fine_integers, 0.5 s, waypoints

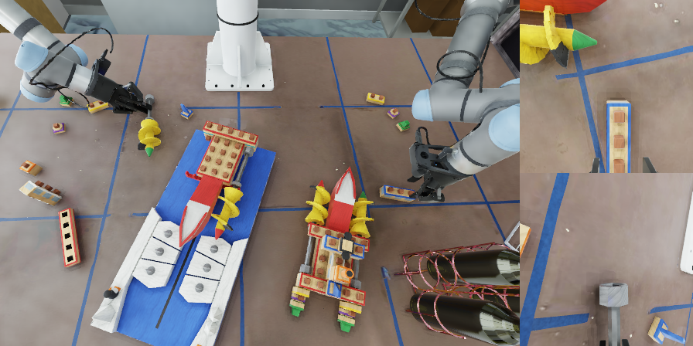R 224 -325 30, -3 69 -72, -21 70 68, 19. L 569 506 73, 0 0 -100, -98 22 0, 49. Camera 795 8 705, -42 7 -91, 6 100 5
22390,-32463,2974,-3139,28529,11530,1885,56898,50614,7327,19621,-24511,-33,4914

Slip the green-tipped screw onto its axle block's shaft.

22730,-32219,6480,-3025,28462,11484,10,56896,50617,7325,19633,-24502,-18,4955
